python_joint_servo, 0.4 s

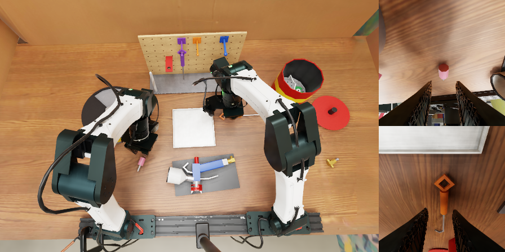R joints 21 127 99 -68 10 -72, 383 -136 48, -4 -19 -98, 100 4 -5, 37. L joints -13 111 72 -75 -3 6, 238 200 56, -39 13 -91, -34 -94 1, 36. Camera 68 26 801, 34 0 -94, -3 -100 -1
right.servo_j([0.365, 2.216, 1.726, -1.187, 0.167, -1.249])
right.gripper.move(0.037)
left.servo_j([-0.233, 1.934, 1.252, -1.311, -0.045, 0.104])
left.gripper.move(0.036)

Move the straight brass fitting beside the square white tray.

right.servo_j([0.455, 2.285, 1.838, -1.294, 0.339, -1.102])
right.gripper.move(0.038)
left.gripper.move(0.037)
